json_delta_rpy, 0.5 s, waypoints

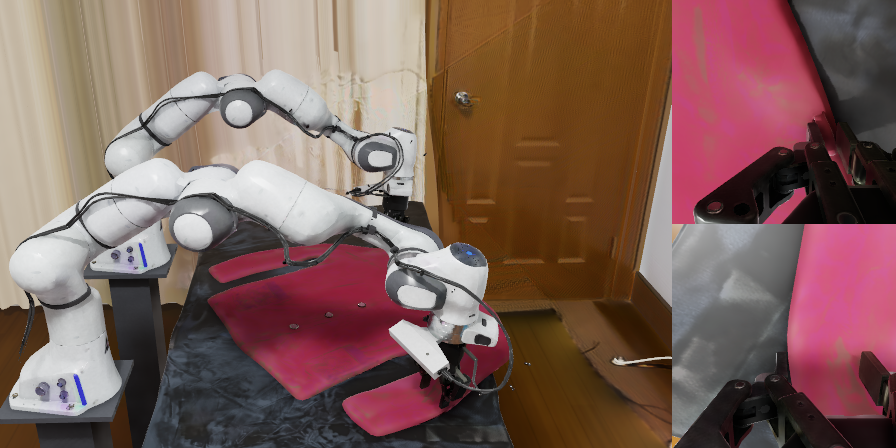R 727 -412 46, -10 13 -99, -52 84 16, 56. L 713 314 27, -11 -15 -98, 70 69 -18, 17. Camera 486 -1590 952, 3 91 -41, 100 -4 0

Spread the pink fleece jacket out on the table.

{"right": {"position": {"x": 8.6, "y": -6.4, "z": -16.5}, "rotation": {"roll": -0.1, "pitch": -0.2, "yaw": -0.2}, "grip": 0.63}, "left": {"position": {"x": 0.1, "y": 0.1, "z": 0.3}, "grip": 0.00}}
